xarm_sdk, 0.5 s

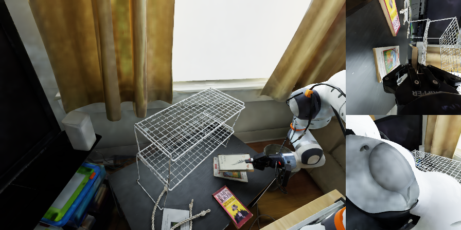R 405 -175 123, 44 85 -30, 13 27 95, 17. Camera 47 461 868, 72 -32 -62, -36 -93 7
arm.set_servo_cartesian([405.4, -174.9, 123.2, 107.6, 0.5, 152.9])
arm.set_gripper_position(167)

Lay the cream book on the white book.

arm.set_servo_cartesian([424.4, -182.3, 83.2, 109.1, -0.4, 150.2])
arm.set_gripper_position(1)
